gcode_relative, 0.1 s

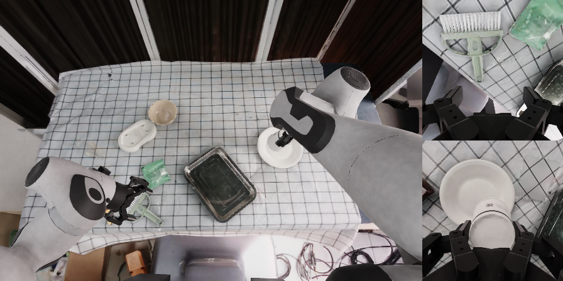R 548 -253 142, 3 18 -98, -77 64 9, 59. L 315 214 114, -7 -40 -91, 84 -52 17, 85. Camera 214 -24 861, 40 3 -92, 3 -100 -2

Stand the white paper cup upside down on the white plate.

T1 G91 G1 X1.2 Y-1.5 Z-2.5 A-1.2 B0.4 C-0.4 S59.0
T2 G91 G1 X-1.4 Y1.0 Z-2.3 A1.0 B0.7 C0.4 S84.5
